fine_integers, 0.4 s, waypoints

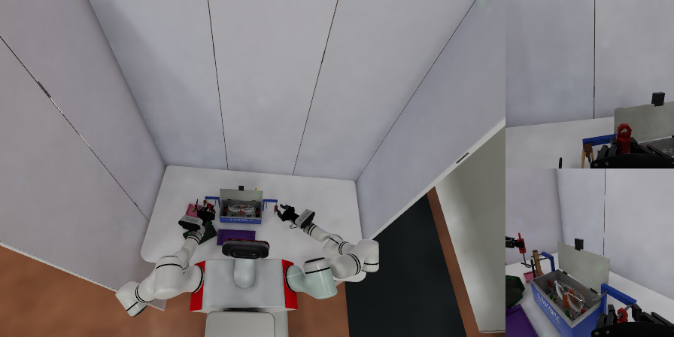R 401 -171 153, 68 65 -35, 69 -72 -1, 28. L 391 179 192, 91 -24 -34, -26 -97 0, 18. Camera -186 -14 1447, 54 -1 -84, 0 -100 1
40147,-17110,15333,-21124,-8427,-14706,2755,39121,17878,19158,24382,-3184,17052,1777

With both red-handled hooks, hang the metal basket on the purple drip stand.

39319,-18654,11793,-21231,-8272,-14807,2800,39135,17898,19154,24382,-3196,17042,0
